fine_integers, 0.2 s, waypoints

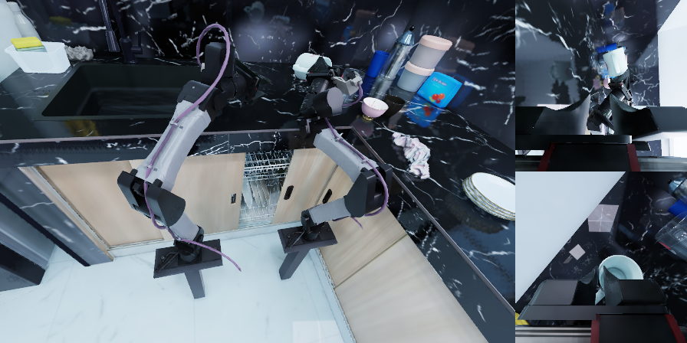R 335 -249 189, 64 -52 57, 11 -67 -74, 11. L 276 -41 130, 71 -69 -15, -8 -29 95, 40. Camera -331 150 416, 65 -24 -72, -22 -97 11
33527,-24853,18871,-8159,10268,-24373,1104,27604,-4088,13048,17203,4775,7821,3991

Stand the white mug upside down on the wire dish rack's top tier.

32522,-23703,18982,-7100,9271,-23843,0,28626,-7730,15172,16409,4911,6522,4021
